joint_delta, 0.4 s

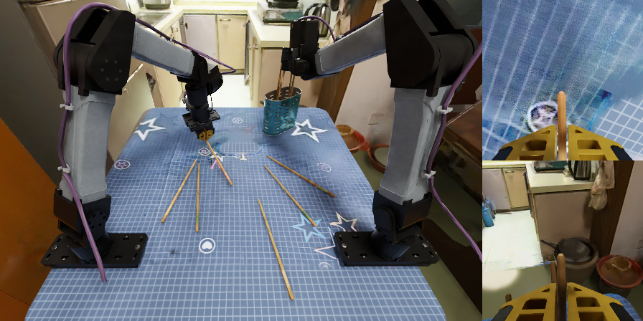R joints 21 109 76 22 32 6, 547 -192 257, 97 -19 -16, -20 -98 -1, 3. L joints -28 119 89 -52 -3 -53, 379 120 52, 14 -1 -99, 43 -90 8, 3. Camera -237 4 478, 76 -1 -66, -1 -100 0

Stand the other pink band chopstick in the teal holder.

R509547465591515499497 L461436540562442552497
